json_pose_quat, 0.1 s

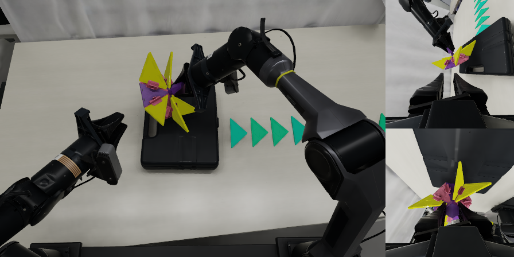R 389 -4 188, 12 58 -81, -99 -2 -16, 26. L 272 130 230, 80 -53 -27, -36 -8 -93, 22. Camera -4 2 762, 44 -5 -90, -3 -100 4
{"right": {"position": [0.389, -0.004, 0.188], "rotation": [0.264, -0.696, 0.648, 0.162], "gripper": 0.026}, "left": {"position": [0.272, 0.130, 0.230], "rotation": [0.214, -0.467, 0.645, -0.566], "gripper": 0.022}}

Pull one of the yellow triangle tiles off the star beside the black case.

{"right": {"position": [0.391, 0.001, 0.191], "rotation": [0.262, -0.610, 0.717, 0.211], "gripper": 0.000}, "left": {"position": [0.280, 0.118, 0.230], "rotation": [0.243, -0.423, 0.671, -0.558]}}
